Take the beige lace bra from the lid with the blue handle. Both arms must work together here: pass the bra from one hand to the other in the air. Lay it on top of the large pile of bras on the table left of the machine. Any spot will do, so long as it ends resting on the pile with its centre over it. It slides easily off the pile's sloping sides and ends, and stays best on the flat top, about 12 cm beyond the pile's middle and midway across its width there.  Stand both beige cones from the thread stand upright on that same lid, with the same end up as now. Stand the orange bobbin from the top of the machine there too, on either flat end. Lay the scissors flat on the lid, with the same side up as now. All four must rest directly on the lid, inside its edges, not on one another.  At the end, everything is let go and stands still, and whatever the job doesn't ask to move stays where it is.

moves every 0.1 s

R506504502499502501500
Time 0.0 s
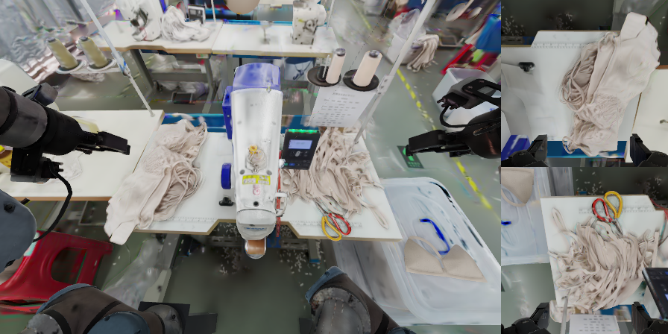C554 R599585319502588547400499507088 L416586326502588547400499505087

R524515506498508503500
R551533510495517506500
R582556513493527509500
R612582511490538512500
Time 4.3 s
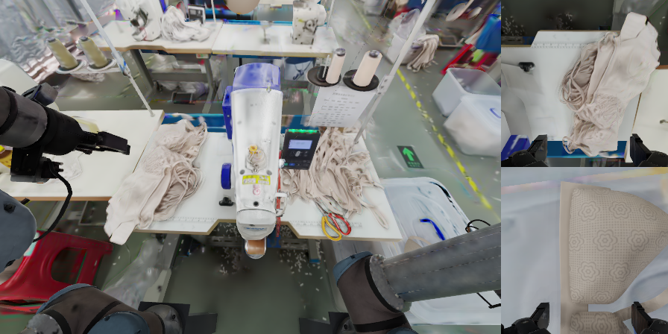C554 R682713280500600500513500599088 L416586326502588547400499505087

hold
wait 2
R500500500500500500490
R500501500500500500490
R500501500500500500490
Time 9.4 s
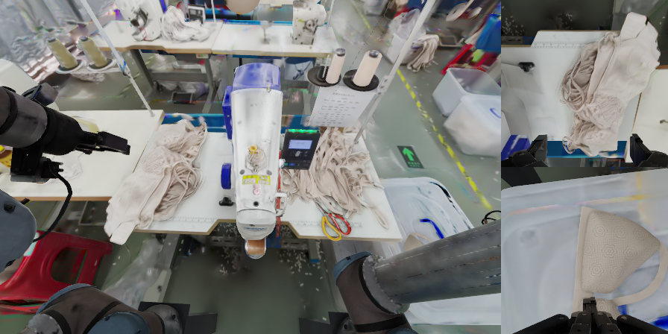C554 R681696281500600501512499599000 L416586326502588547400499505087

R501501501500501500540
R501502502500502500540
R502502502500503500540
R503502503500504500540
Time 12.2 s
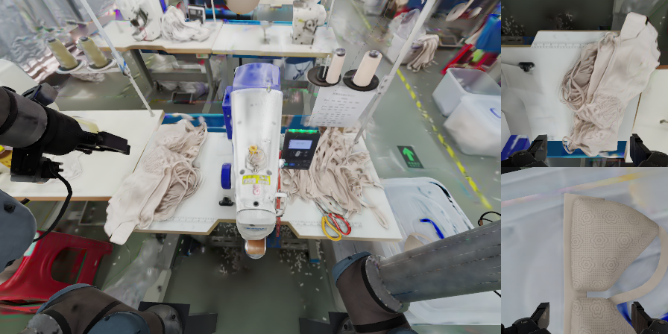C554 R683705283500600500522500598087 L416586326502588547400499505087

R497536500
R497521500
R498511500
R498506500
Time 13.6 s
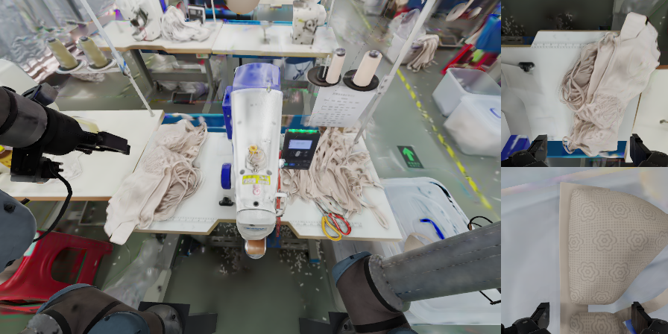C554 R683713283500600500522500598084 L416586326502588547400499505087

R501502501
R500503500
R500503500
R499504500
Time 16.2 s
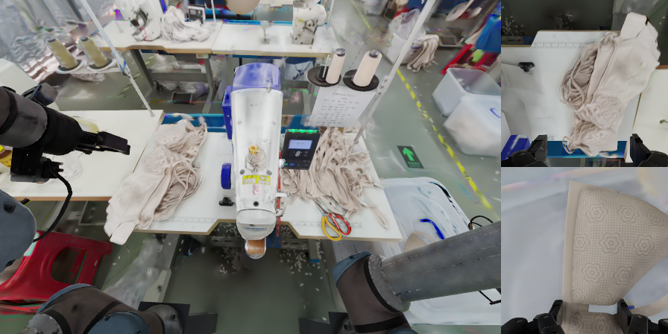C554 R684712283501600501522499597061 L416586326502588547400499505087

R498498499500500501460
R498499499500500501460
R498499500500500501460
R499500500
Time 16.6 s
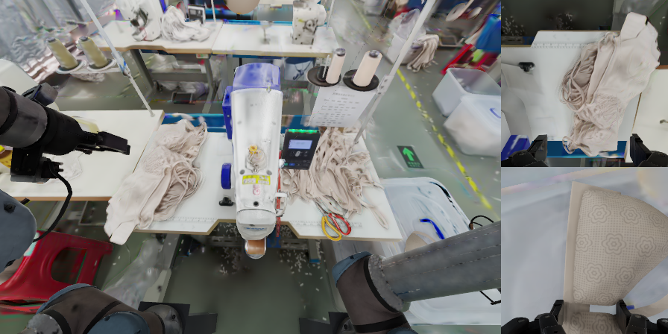C554 R683712283501600501522499597059 L416586326502588547400499505087

hold
hold
hold
R499494500
R500487500
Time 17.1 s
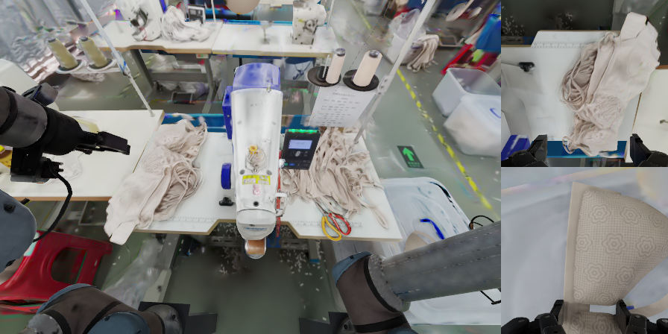C554 R683711283500600501522499597059 L416586326502588547400499505087

R499473500
R499460500
R496444501500500500460
R493432503500499500460
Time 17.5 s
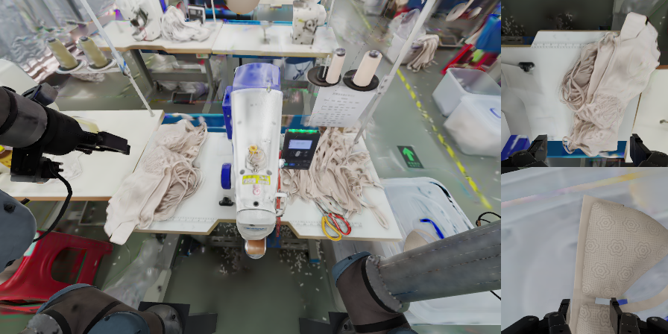C554 R683703283500600501522499597043 L416586326502588547400499505087

R484423506501498500460
R500500500500500500460
R500500500500500500464
R503515499500500500479
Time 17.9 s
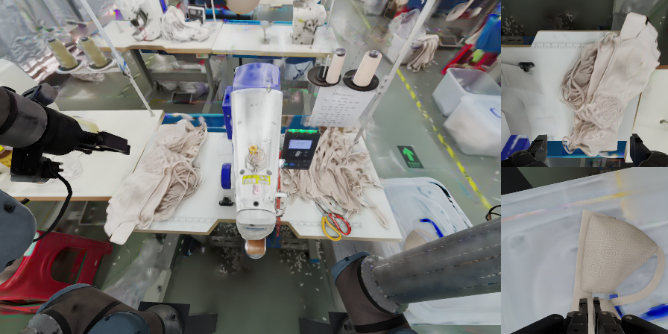C554 R682694284500600501522499598005 L416586326502588547400499505087

R502510498500500500492
R501505499
R500503499
hold
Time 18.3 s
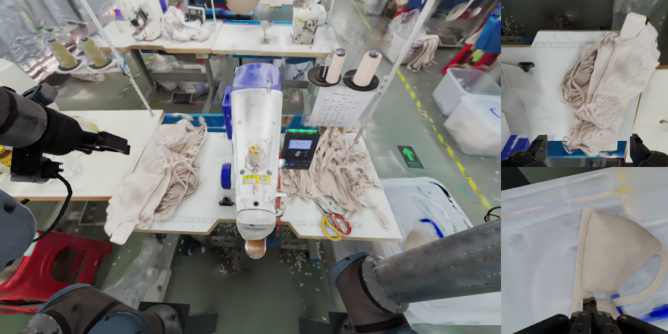C554 R682696283500600501522499598000 L416586326502588547400499505087

hold
hold
hold
hold
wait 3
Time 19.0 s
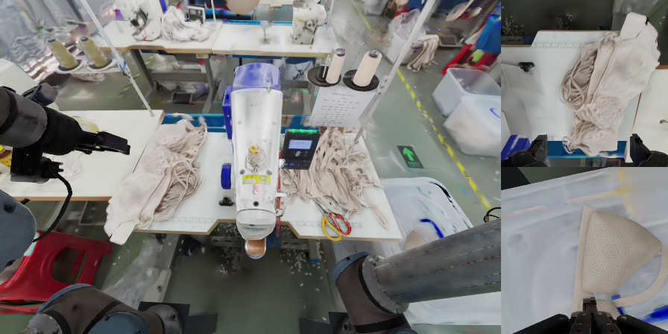C554 R682696283500600501522499598000 L416586326502588547400499505087

R500499500500500500540
R500499500500500500540
R500499500500500500540
R500499500500500500540
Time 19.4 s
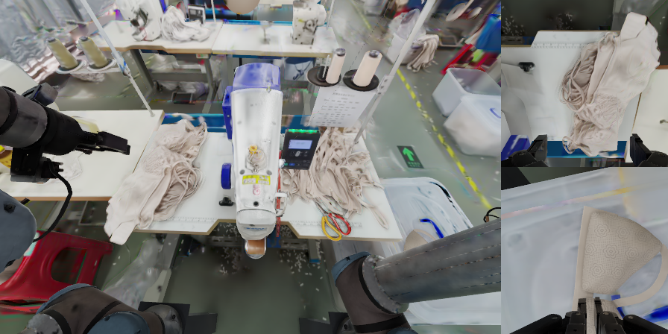C554 R682696283500600501522499598017 L416586326502588547400499505087

R500499500500500500540
R500499500500500500540
R501499500500500500528
R501500500500500500526
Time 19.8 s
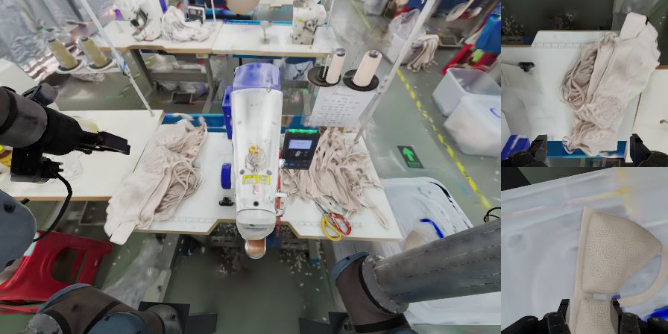C554 R682696283500600501522499598053 L416586326502588547400499505087

R501500500500500500519
R501500500500500500507
hold
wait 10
R502516503500504500500
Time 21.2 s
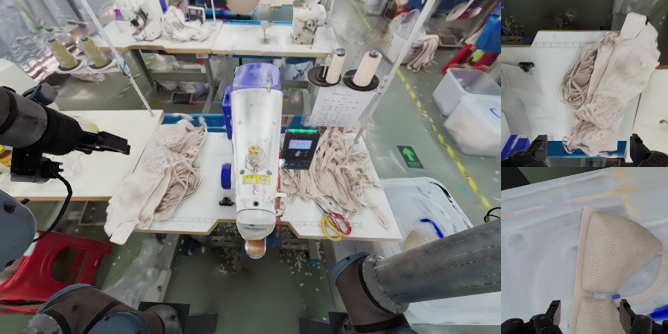C554 R682696283500600501522499598066 L416586326502588547400499505087

R505546507500510500500
R506562509499513500500
R505555508499511500500
R503539505500508500500
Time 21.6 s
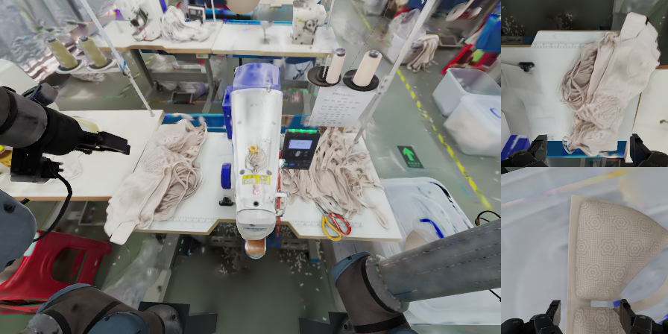C554 R683708285499600500530500595066 L416586326502588547400499505087

R502522503500505499500
R501511502
R501505501
R500502501
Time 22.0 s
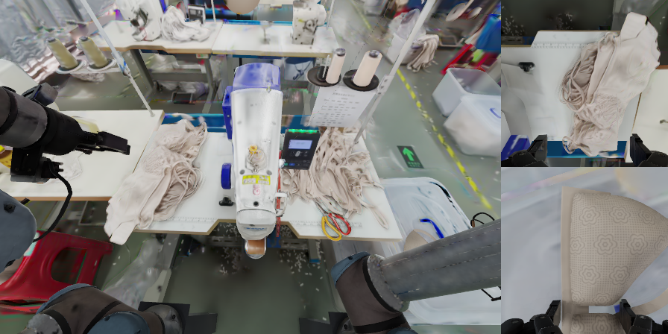C554 R683712285500600500533500594066 L416586326502588547400499505087

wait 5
R500500499
hold
hold
R500500498
R500501498
R499501498
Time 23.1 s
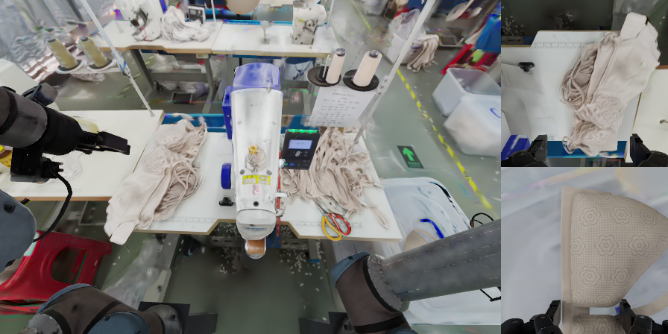C554 R683712285500600500533499594066 L416586326502588547400499505087

hold
R500501499
R500501500
R501501500
R501502500
R500502500
R500502500
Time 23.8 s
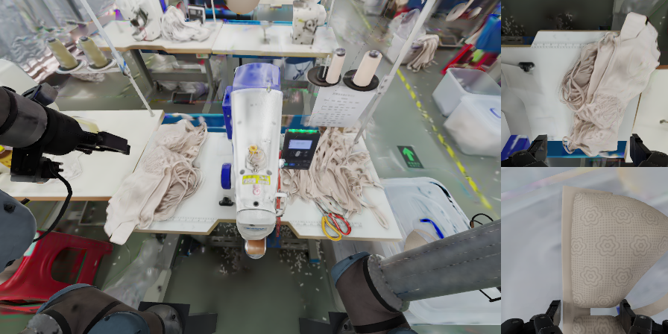C554 R683712285501600501533499594066 L416586326502588547400499505087

R500502500
R500502500
R500500500
hold
R500499500
R499498500
R499497500
R499496500
R499495500
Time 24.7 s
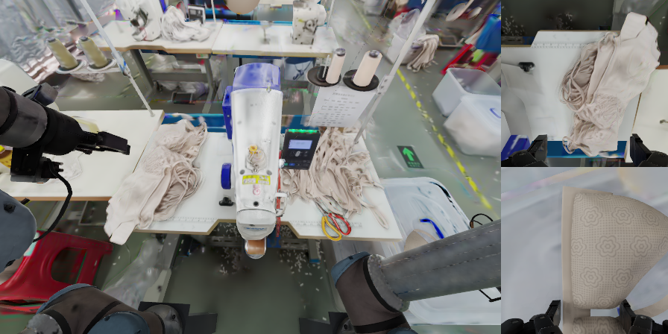C554 R683713285500600500533499594066 L416586326502588547400499505087

R500495500
R500497500
R500498500
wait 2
R500500500
hold
R500501500
R500502500
hold
R500502500
R500502500
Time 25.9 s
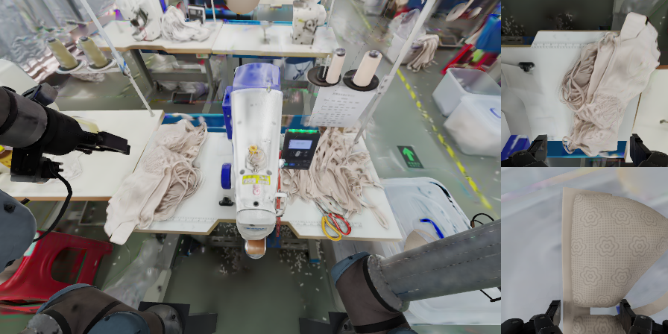C554 R683712285501600501533499594066 L416586326502588547400499505087

R500502500
hold
R500502500
hold
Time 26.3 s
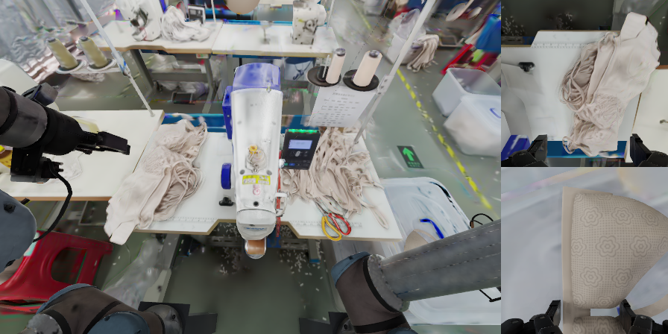C554 R683712285500600500533499594066 L416586326502588547400499505087

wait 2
R500501500
R500500500
hold
R500499500
R499498500
R499497500
R499496500
R499495500
R499495500
R499496500
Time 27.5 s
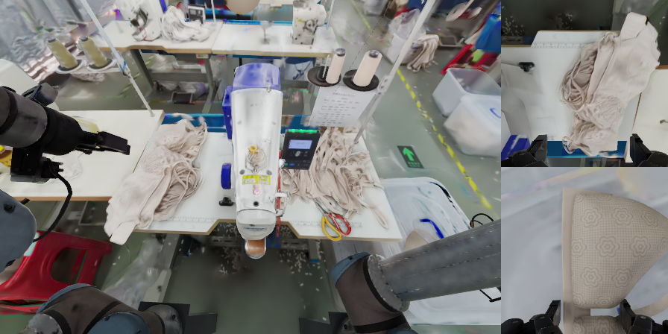C554 R683712285500600500533499594066 L416586326502588547400499505087

R500497500
R500498500
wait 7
R500501500
R500502500
R500503500
R500503500
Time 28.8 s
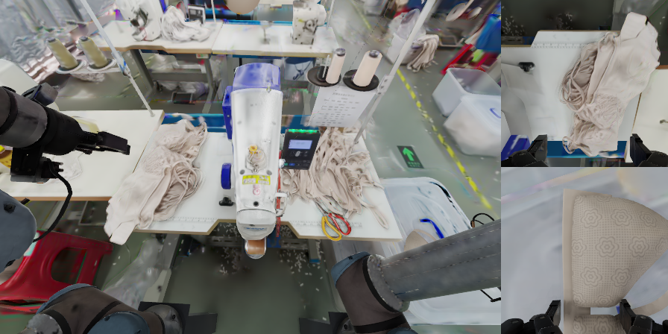C554 R683711285501600501533499594066 L416586326502588547400499505087

R500504500
R500505500
R500504500
R500504500
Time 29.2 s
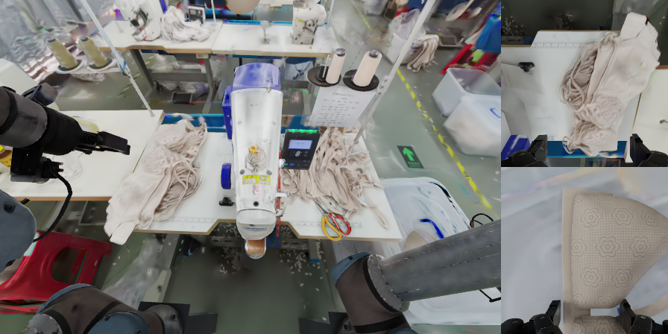C554 R683712285500600501533499594066 L416586326502588547400499505087

R500503500
R500502500
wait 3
R500502500
R500502500
R499502500
R499502500
R499502500
R499502500
R499502500
R499502500
R499502500
R499502500
R500500500
hold
R499495500
R497491500
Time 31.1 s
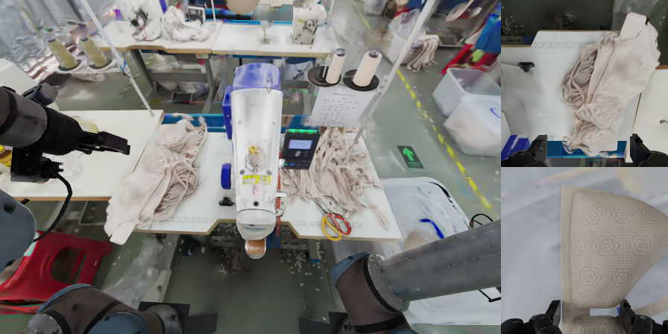C554 R683713285501600500533499594066 L416586326502588547400499505087

R496486500
R497481500
R497485500
R498489500
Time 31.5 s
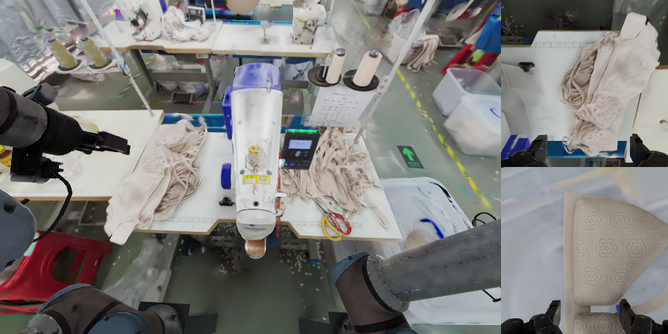C554 R682709285500600500533499594066 L416586326502588547400499505087

R498493500
R499496500
R499498501
hold
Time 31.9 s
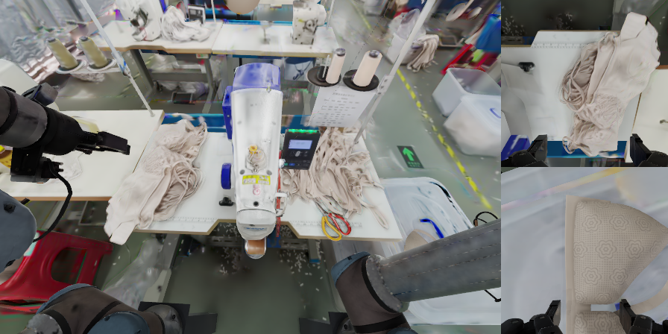C554 R682708285500600500533499594066 L416586326502588547400499505087

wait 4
R500502500
R500504499
R500505499
R500507499
R500507499
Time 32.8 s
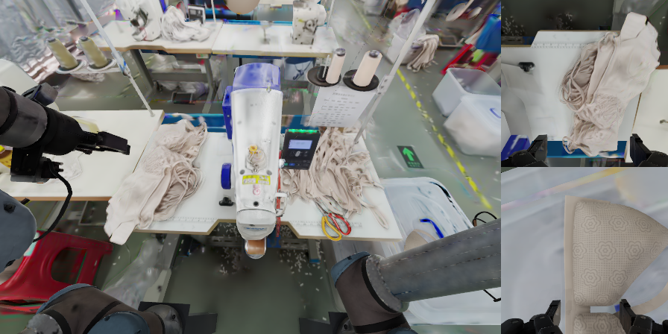C554 R682709285501600501533499594066 L416586326502588547400499505087

R500506500
R500505500
R500504500
R500504500
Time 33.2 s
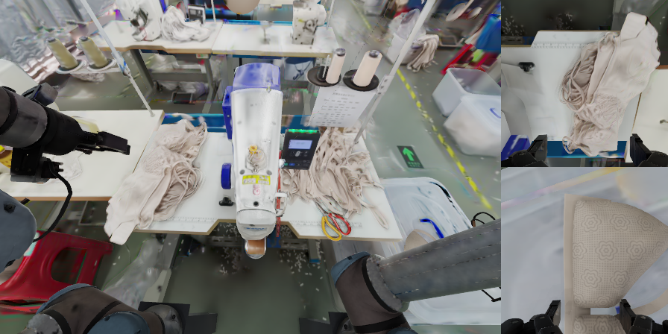C554 R682710285500600501533499594066 L416586326502588547400499505087

R500504500
R500504500
R500505499
R500505499
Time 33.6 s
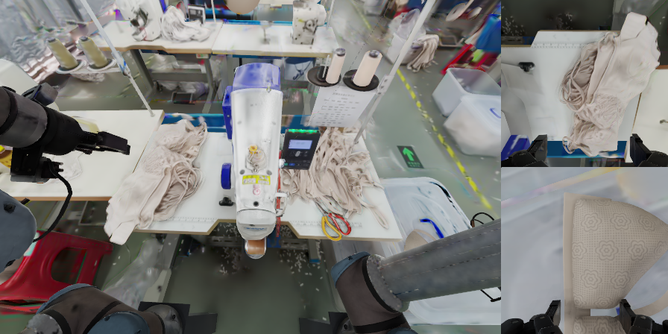C554 R682711285501600501533499594066 L416586326502588547400499505087

R500505499
R500505499
R500504500
R501504500
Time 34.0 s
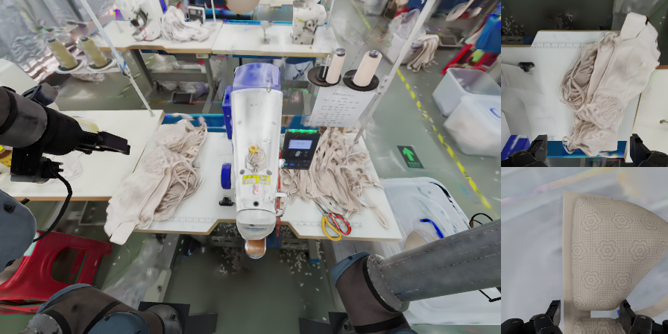C554 R682712285501600501533499594066 L416586326502588547400499505087

R500504500
R500503500
R500502499
hold
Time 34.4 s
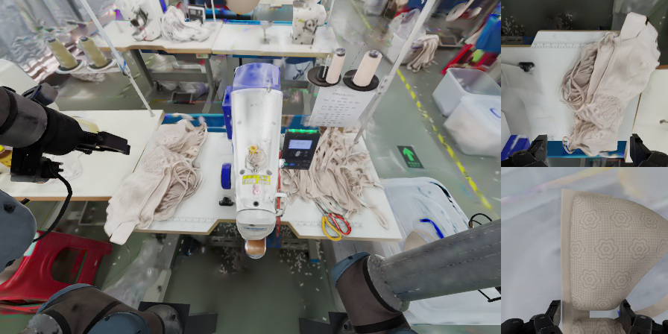C554 R682712285500600501533499594066 L416586326502588547400499505087

hold
hold
R501501499
R502501499
R503500498
R503500499
R503499499
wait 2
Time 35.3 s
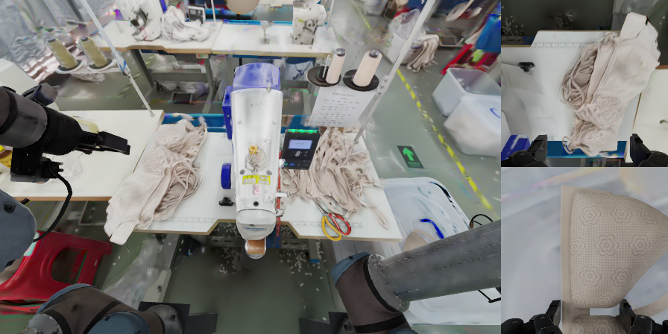C554 R683713284500600501533499594066 L416586326502588547400499505087

hold
hold
R500499500500500500460
R500499500500500499460
R500499500500500499460
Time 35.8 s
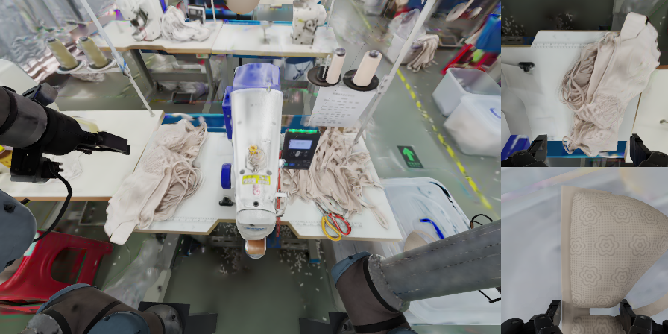C554 R683712284501600500533499594063 L416586326502588547400499505087

hold
R498498500500500500460
R499498500500500500460
R499498500500500500460
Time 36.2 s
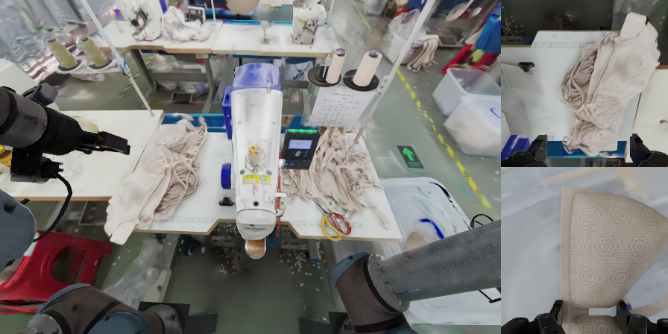C554 R683712284501600500533499594060 L416586326502588547400499505087

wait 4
R499499500
R499497500
R499494501
R499492501
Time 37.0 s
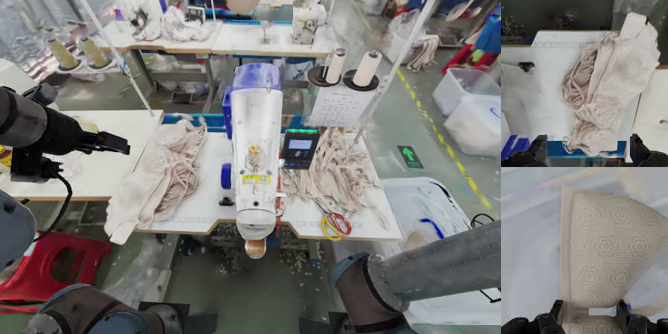C554 R683711284501600500533499594060 L416586326502588547400499505087

R500489501
R500486500
R500484500
R501483500
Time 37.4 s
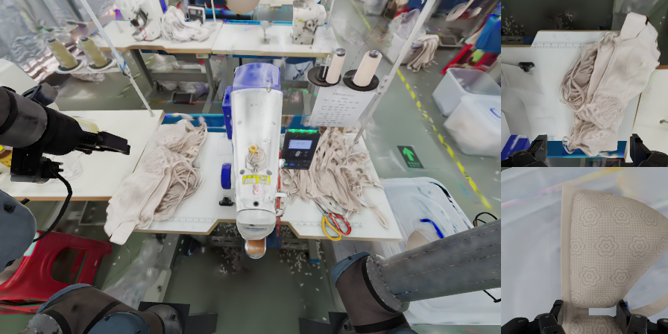C554 R682708284501600500533499594060 L416586326502588547400499505087

R501485500
R501487500
R501491500
R501494500
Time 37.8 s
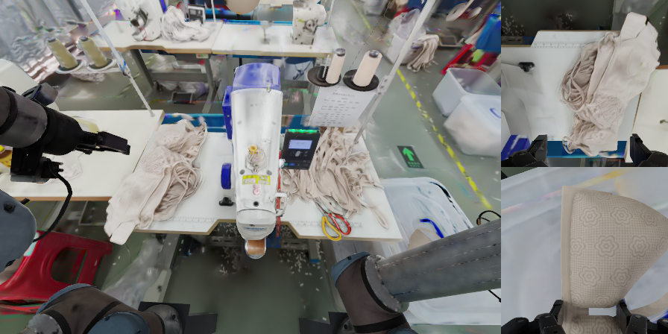C554 R682705284501600500533499594060 L416586326502588547400499505087

R502497500
R502498500
R502499500
hold
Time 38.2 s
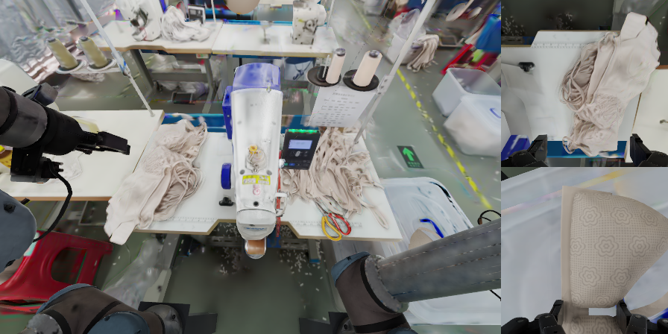C554 R682704284501600500533499594060 L416586326502588547400499505087

hold
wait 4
R499492500
R499484500
R498468501
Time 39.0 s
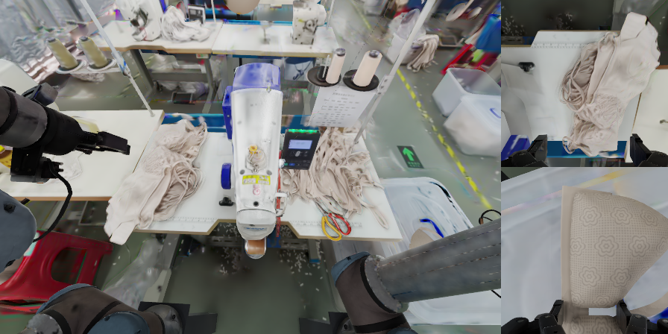C554 R683703284501600500533499594060 L416586326502588547400499505087

R497454501
R490439504501499500490
R483427506501498501490
R472422509502496501490
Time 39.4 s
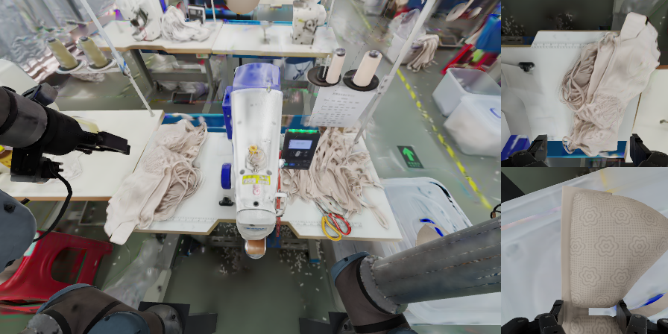C554 R681690285501600501532499595060 L416586326502588547400499505087

R462420512502495501490
R467439510502495501490
R459442512502494501490
R453444514503494501490
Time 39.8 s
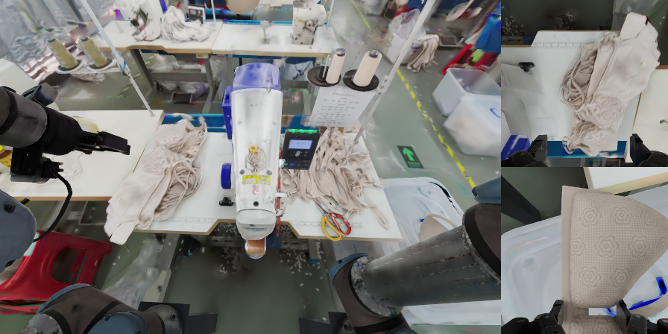C554 R673673287500600502528498596060 L416586326502588547400499505087

R445440517503493501490
R439437518504492501490
R451451514503494501490
R450450515503493501490
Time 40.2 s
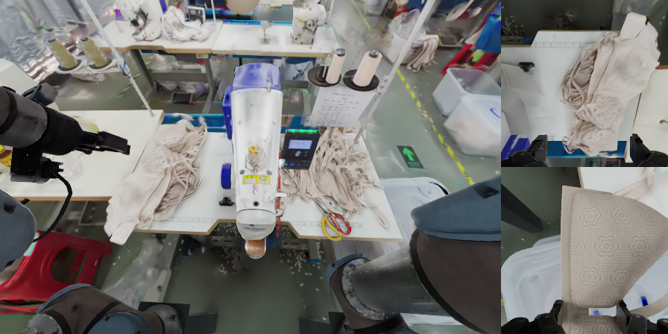C554 R660659291499600505523495597059 L416586326502588547400499505087

R448449515503493502490
R443443517503492502490
R439437519503492502490
R451451515503494501490
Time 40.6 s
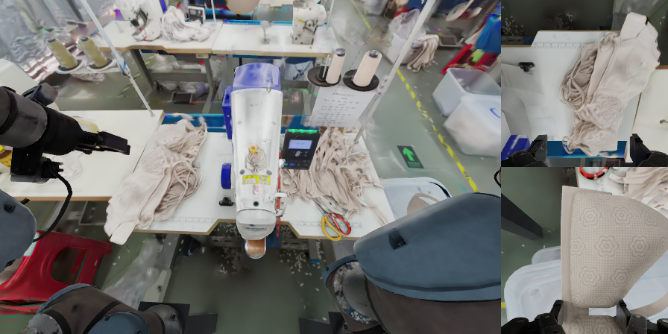C554 R648646295497600507517493598059 L416586326502588547400499505087

R450449515503494501490
R448448515503493501490
R443442517503492501490
R439437518503492501490
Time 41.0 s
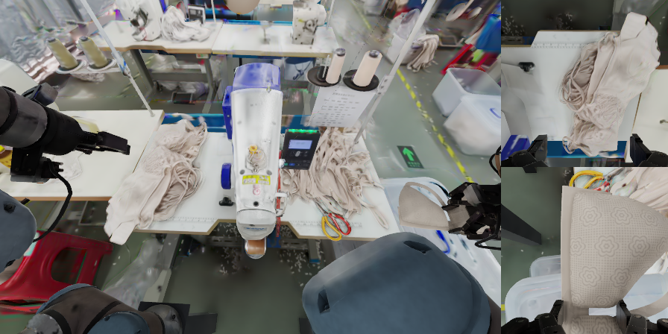C554 R636634299496599510511491599059 L416586326502588547400499505087

R451451514503494501490
R450449514503494501490
R448448515503493501490
R443442517503492502490
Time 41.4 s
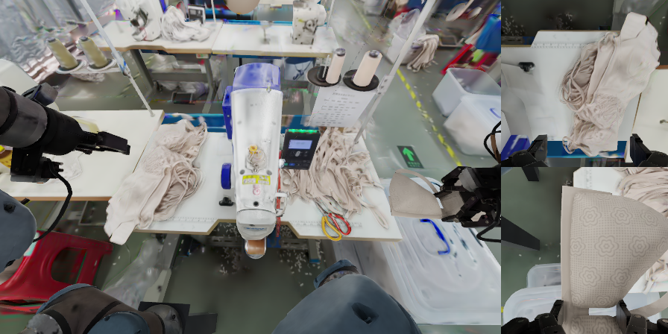C554 R623621302495599512506489599059 L416586326502588547400499505087

R439437518503492502490
R451451514503494501490
R450449514503494501490
R448448514503493501490
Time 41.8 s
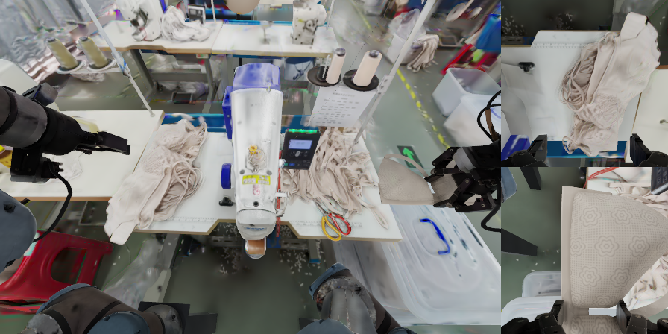C554 R611608306493599514500486599059 L416586326502588547400499505087

R443442516503493501490
R439437518503492502490
R451451514503494501490
R450449514503493501490
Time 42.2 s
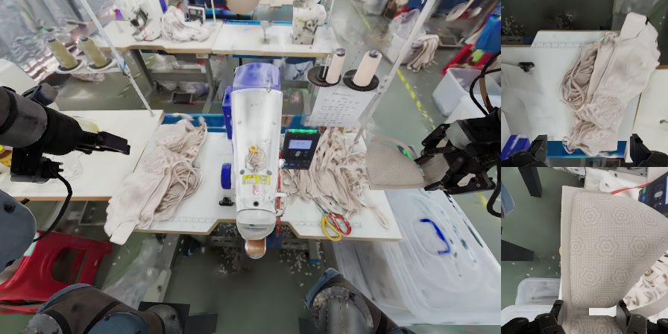C554 R598594310491598516494483598059 L416586326502588547400499505087

R449448514503493502490
R443443516503492502490
R439438518503492502490
R436435518503492502490
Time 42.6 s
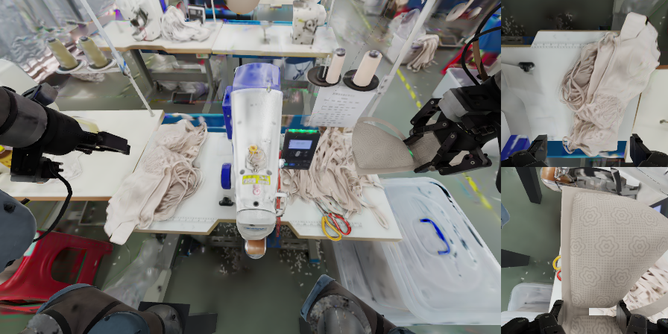C554 R585581314489598518488481597059 L416586326502588547400499505087

R450450514502494501490
R450449514503494501490
R452452513503494501490
R451451514503494501490
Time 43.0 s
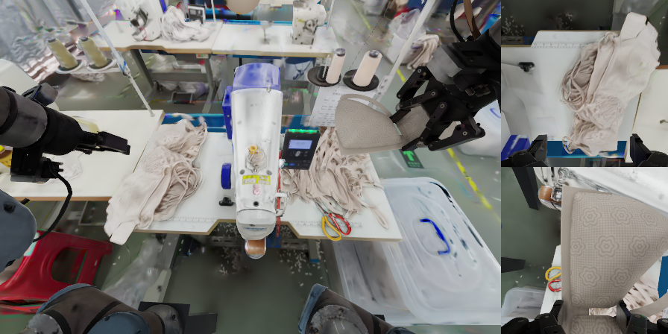C554 R573568318487597520483478596059 L416586326502588547400499505087

R455455512502494501490
R460460511502495501490
R472472507501496501490
R482482504
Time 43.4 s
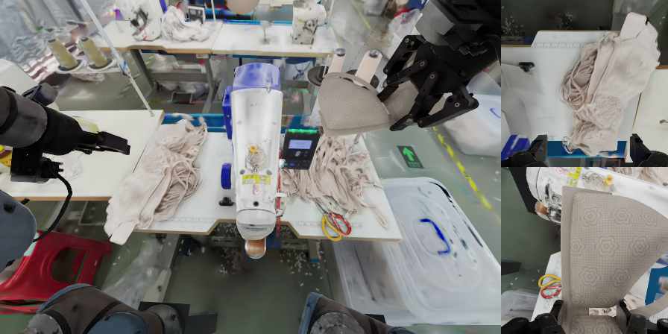C554 R563558321486597521479477595059 L416586326502588547400499505087

R490490502
R494495501
R497498500
hold
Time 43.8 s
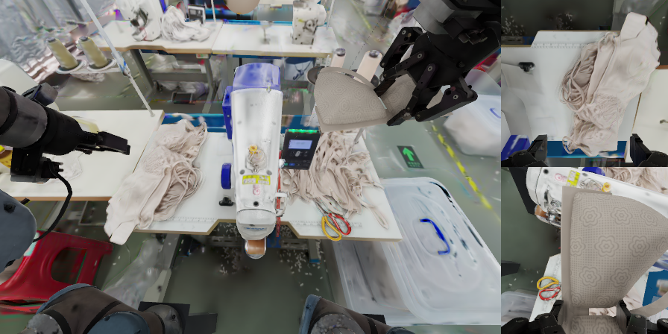C554 R561557321485597521478476595059 L416586326502588547400499505087

hold
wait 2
R497500508501498500490
R488497529503493500490
R470493560507485501490
